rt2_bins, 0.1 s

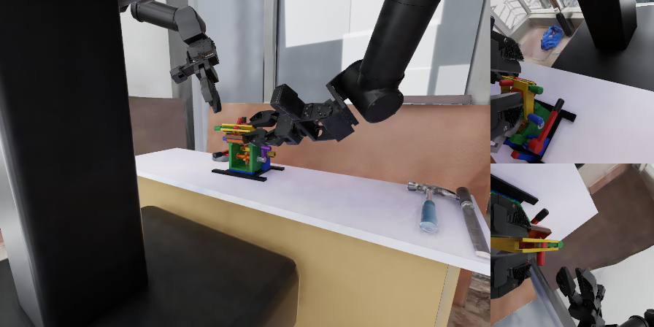R 235 -62 147, 16 98 -15, 56 4 83, 21. L 248 89 212, -38 -53 -76, 81 21 -54, 28. Camera -368 -459 231, 80 55 -25, 57 -82 0

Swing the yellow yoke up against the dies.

0 128 128 128 128 128 128 211 128 128 128 128 128 128 167
